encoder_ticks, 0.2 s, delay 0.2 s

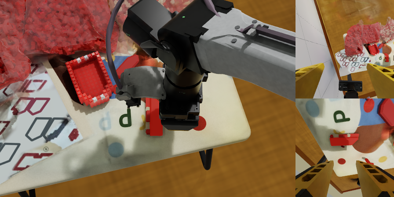R joints 44 112 82 -60 1 -44, 260 -57 60, 1 0 -100, 100 -3 1, 50. L joints 13 76 97 -83 5 11, 273 359 315, 48 2 -87, 2 -100 -1, 94. Camera -2 4 703, 39 -1 -92, -1 -100 1
2553,3317,2981,1365,2058,1552,50,2197,2913,3152,1106,2110,2172,94

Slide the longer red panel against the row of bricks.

2547,3321,2992,1350,2056,1546,50,2197,2913,3152,1106,2110,2172,94
